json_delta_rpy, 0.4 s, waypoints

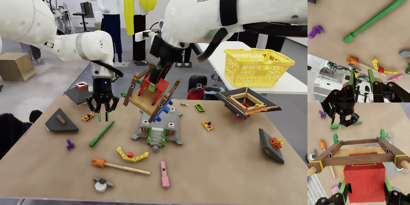R 441 16 281, 14 29 -95, 91 -42 0, 69. L 427 231 119, -57 -4 -82, 48 -83 -29, 30. Camera -101 18 577, 82 1 -57, 3 -100 2

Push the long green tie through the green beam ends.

{"right": {"position": {"x": -0.1, "y": 0.0, "z": 0.0}, "grip": 0.33}, "left": {"position": {"x": -18.9, "y": 22.4, "z": -27.7}, "rotation": {"roll": -2.9, "pitch": -14.8, "yaw": -22.4}}}
